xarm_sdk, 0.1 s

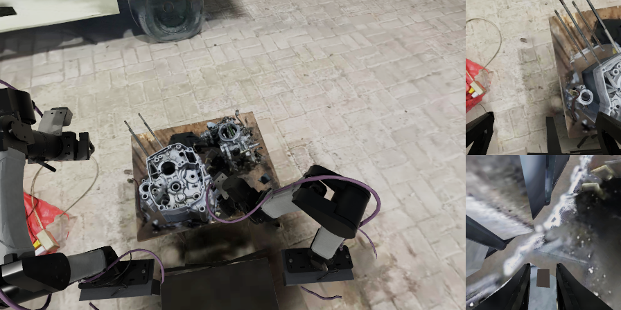R 234 -18 23, 49 52 -71, 73 -68 0, 23. L 271 360 303, 46 1 -89, 2 -100 0, 90. Camera -118 -36 872, 52 -4 -85, -7 -100 0
right.set_servo_cartesian([234.5, -17.8, 23.2, 179.9, -45.1, 46.9])
right.set_gripper_position(217)
left.set_servo_cartesian([271.3, 359.6, 303.0, -179.9, -27.3, 0.9])
left.set_gripper_position(850)

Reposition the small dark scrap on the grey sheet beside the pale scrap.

right.set_servo_cartesian([233.4, -19.1, 17.7, 179.9, -45.1, 47.0])
right.set_gripper_position(204)
left.set_servo_cartesian([271.3, 359.6, 303.1, -179.9, -27.3, 0.9])
